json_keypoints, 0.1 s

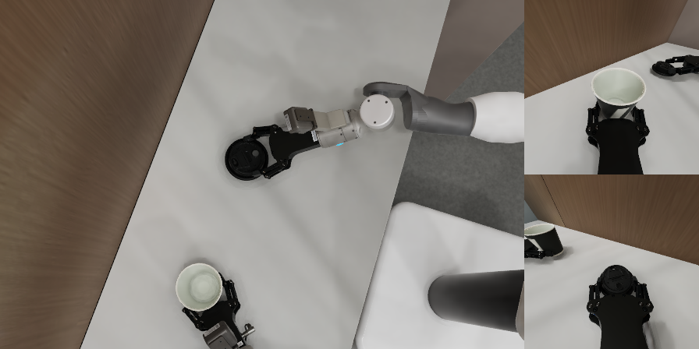R 611 -101 39, 81 48 -35, 51 -86 1, 66. L 621 177 32, 71 -63 -31, -66 -75 0, 67. Camera 517 133 1058, 6 -19 -98, -95 -30 0
{"right": {"points": [514.4, -159.0, 80.8, 589.0, -64.3, 39.2, 633.4, -138.4, 39.6]}, "left": {"points": [535.8, 252.8, 68.7, 592.5, 144.6, 31.8, 650.3, 210.2, 31.6]}}

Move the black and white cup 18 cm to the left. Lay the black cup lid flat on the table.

{"right": {"points": [514.5, -158.9, 72.8, 593.9, -72.7, 31.2, 627.8, -128.7, 31.2]}, "left": {"points": [536.0, 259.8, 64.1, 594.3, 153.0, 27.1, 649.7, 216.8, 26.9]}}
